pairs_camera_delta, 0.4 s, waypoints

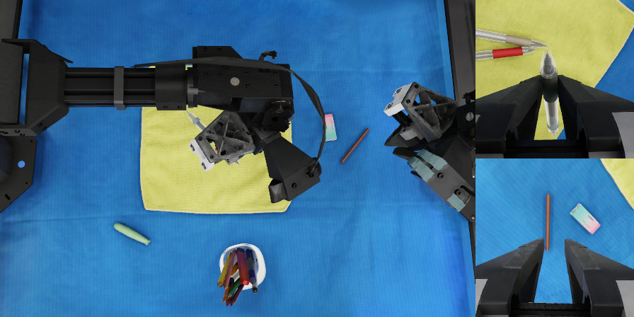R 244 -18 648, -39 20 90, -74 -65 -18, 15. L -16 -14 675, -31 33 89, -79 43 -44, 9. Camera 791, 2 -22 -98

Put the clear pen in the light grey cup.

R: rotation rx=+0.0 ry=+0.0 rz=+0.1 grip=+1 | L: position x=+14 y=+68 z=-100 rotation rx=-28.8 ry=+15.7 rz=+10.7 grip=-9
